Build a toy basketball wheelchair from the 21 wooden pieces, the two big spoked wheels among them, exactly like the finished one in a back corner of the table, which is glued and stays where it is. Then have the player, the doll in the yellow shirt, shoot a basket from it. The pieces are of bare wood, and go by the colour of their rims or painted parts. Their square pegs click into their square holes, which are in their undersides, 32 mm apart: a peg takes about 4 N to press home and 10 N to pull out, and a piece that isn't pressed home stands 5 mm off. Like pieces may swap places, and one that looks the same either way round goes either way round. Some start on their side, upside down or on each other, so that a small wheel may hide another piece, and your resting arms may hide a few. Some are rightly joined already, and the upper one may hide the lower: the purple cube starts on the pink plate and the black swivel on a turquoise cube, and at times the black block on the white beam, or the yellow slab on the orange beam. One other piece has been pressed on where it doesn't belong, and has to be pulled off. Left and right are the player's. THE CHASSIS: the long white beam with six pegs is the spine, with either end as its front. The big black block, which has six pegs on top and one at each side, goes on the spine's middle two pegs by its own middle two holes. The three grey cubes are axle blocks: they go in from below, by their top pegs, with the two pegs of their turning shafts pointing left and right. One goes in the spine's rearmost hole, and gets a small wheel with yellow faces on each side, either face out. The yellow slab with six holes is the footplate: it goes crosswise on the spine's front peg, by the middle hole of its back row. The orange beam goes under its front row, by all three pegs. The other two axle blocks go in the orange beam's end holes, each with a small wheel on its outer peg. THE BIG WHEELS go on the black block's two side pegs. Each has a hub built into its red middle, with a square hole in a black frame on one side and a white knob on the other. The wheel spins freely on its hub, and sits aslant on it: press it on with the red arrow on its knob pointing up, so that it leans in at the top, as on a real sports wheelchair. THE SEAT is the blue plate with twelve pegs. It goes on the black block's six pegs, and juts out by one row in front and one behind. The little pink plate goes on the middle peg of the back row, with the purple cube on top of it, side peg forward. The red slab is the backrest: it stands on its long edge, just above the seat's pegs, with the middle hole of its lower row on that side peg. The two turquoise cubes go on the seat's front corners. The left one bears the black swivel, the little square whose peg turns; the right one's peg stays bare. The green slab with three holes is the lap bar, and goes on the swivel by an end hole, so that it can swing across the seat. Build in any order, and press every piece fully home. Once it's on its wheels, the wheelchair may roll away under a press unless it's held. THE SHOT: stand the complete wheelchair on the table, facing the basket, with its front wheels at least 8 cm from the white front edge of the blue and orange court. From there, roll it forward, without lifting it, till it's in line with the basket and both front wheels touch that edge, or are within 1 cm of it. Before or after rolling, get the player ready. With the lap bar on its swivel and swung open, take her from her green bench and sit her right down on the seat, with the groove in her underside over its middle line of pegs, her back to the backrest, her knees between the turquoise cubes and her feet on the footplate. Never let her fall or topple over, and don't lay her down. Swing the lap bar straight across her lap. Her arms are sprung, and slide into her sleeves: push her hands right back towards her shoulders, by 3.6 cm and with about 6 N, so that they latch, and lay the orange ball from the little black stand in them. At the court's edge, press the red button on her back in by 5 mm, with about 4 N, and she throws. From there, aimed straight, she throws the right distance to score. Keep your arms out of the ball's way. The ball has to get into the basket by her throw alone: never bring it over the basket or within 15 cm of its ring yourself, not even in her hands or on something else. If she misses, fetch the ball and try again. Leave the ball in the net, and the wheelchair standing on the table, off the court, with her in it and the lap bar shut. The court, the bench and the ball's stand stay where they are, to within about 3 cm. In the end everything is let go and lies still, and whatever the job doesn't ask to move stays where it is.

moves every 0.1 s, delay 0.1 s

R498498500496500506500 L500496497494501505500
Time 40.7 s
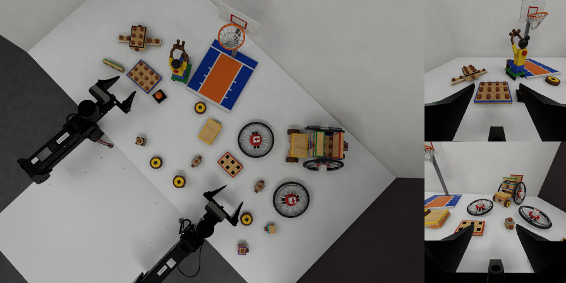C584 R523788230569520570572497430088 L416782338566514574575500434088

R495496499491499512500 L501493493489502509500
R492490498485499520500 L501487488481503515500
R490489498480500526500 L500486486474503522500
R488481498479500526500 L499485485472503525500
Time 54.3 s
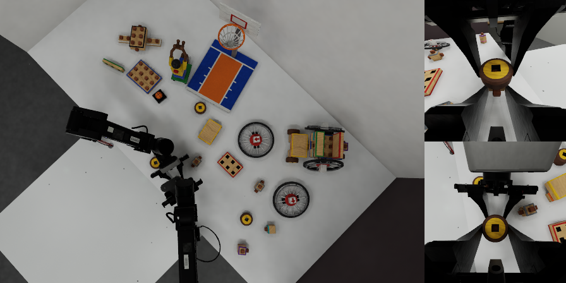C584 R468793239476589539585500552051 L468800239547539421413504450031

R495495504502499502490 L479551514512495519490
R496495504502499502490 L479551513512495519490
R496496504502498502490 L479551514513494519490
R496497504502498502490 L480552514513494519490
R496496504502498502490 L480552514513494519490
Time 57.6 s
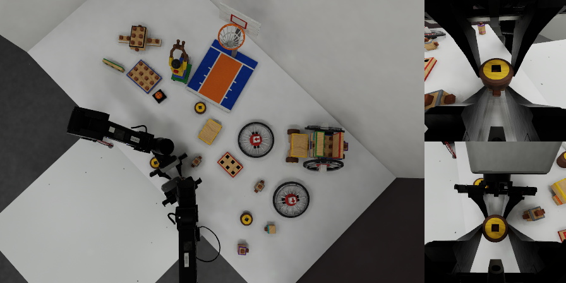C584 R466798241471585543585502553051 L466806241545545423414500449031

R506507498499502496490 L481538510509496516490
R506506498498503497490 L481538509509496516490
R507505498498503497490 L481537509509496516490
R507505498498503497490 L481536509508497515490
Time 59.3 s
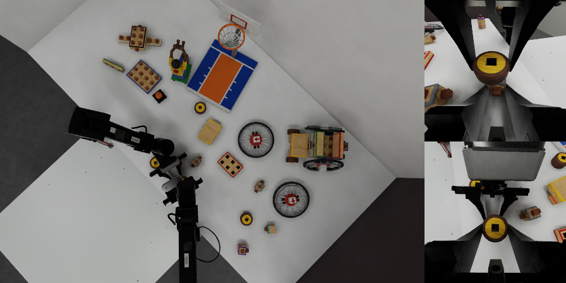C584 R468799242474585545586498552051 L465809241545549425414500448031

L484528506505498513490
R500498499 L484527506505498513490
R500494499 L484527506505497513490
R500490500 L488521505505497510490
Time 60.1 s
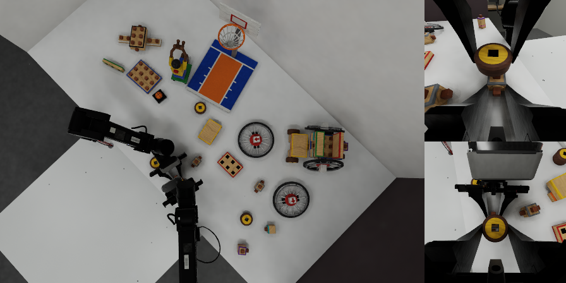C584 R468796239475588541586500552051 L465809241545549426415500448031

R498490507504500501490 L499506501502498503490
R498492507504500501490 L500506501502498502490
R499491506504500501490 L502503501501498501490
R499489507504500501490 L504500501501498500490
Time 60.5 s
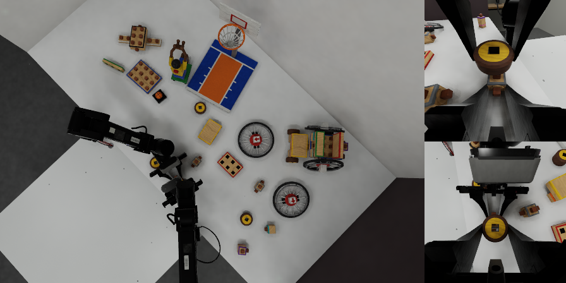C584 R468795239475588541586500552051 L465809241545550426415500448031

R499490507504500501490 L503500501
R499492507504500501490 L503501501
R499494506503500501490 L502501501
R499494507504500501490 L502501501
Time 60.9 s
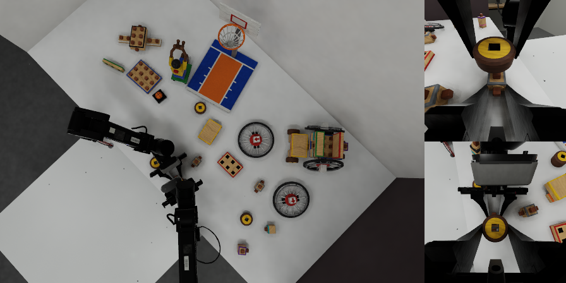C584 R468794239475588541586500552051 L465809241546550426415500447031

R499494507504500501490 L502501501
R499495506503500501490 L502500501
R499496504 L502500500
R499498502 L502501500
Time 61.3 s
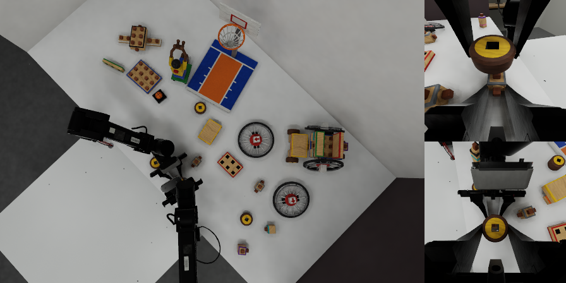C584 R468793241475586544586499552051 L465809241546550427415500447031

L501501501
hold
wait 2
L500500500500500500518
L500500500500500500518
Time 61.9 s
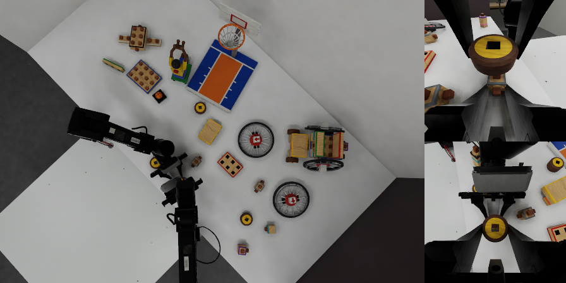C584 R468793241474586544586499552051 L466809241546550427416500446032

L500500500500500500514
hold
hold
hold
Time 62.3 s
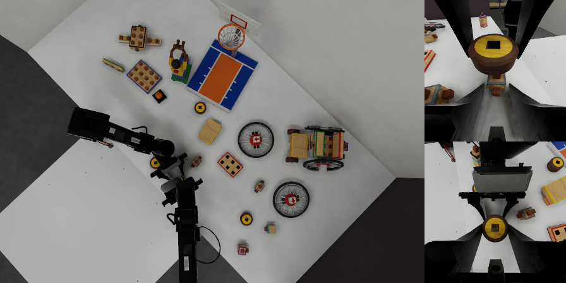C584 R468793241474586544586499552051 L466809241546550427416500446047

hold
R505498499500503500490 L496496506
R510497499500507500490 L493492512
R526506502498523501490 L493485520500499500500
R540517505497537501490 L493480524500498501500
R550525504498546500490 L510470530500493504500
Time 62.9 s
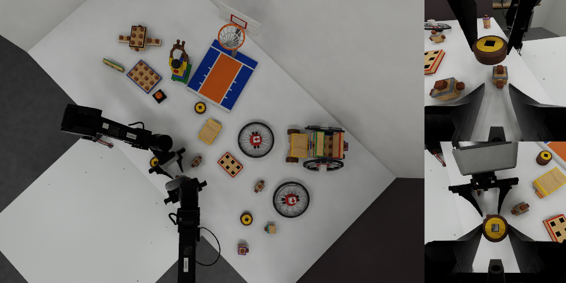C584 R476795242485587548596501528051 L465803249549551429418501443047

R552526502500548500490 L525463533500488507500
R541525500501539500490 L530454538500484509510
R531523499502529500490 L526453541500482510510
R517520499501516499490 L516451543500482511511
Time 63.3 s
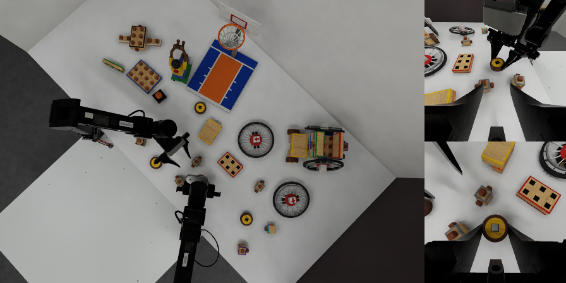C584 R491805242508587549598503479051 L477785264558554440431495428055

R508517500500507498490 L509449544500482511507
R504510500500503498490 L499447544500481511509
R503504500 L492447544500481511507
R503501500 L489458549499478511505
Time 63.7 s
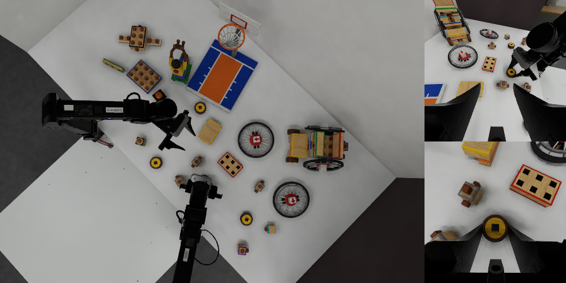C584 R492809242511587549597502474051 L479763281565561456451489413067

R502502499 L489469555498476512500
R502502498 L491485564498472513500
R502502498 L493494570498470512500
R502501499 L489498573498469512500
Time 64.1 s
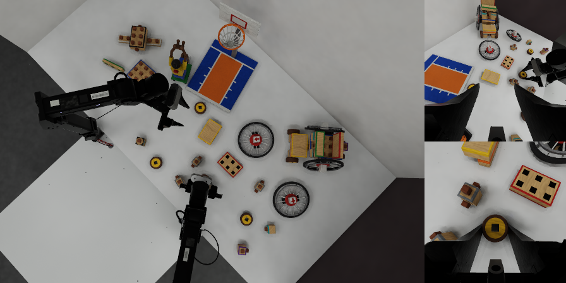C584 R492809242512586549596502474051 L477754306568570478487483402069

R502501498 L485496572497469511500
R501501499 L479495570497469510500
L474495568497468510500
L467495566497468510500
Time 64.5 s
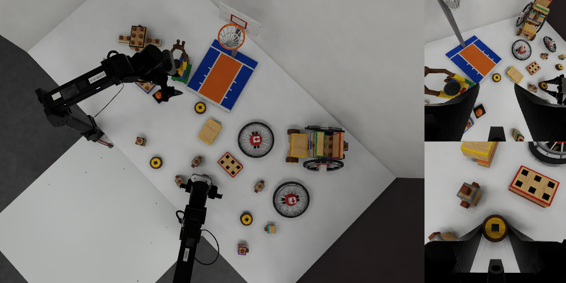C584 R493809242513586549596501473051 L471752331563578501525481405069

L463495564497468509500
L458497560497469509500
L455499557497469508500
L459515552496471509500
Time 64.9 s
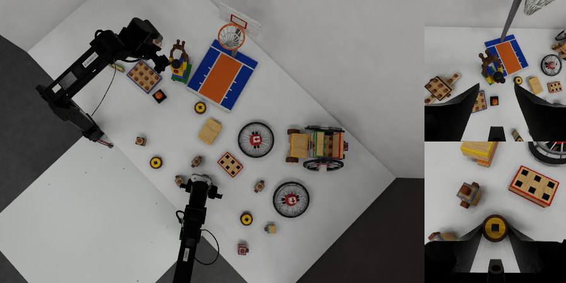C584 R493809242513586549596501473051 L457750356549584522564483425069

L464530549495474509500
L467543546494477509500
L467547545495477509500
L465549542495478509500
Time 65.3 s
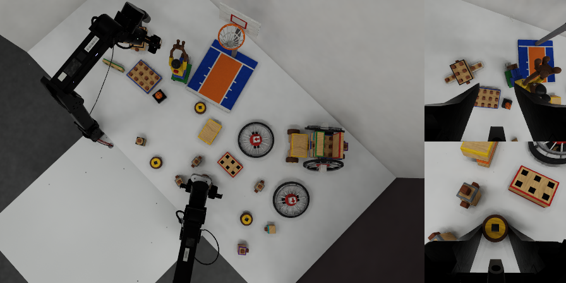C584 R493809242513586549596501473051 L442763375529591529587487452069

L462549539495478509500
L458549534496478509500
L457549530496479509500
L469538522498485506500
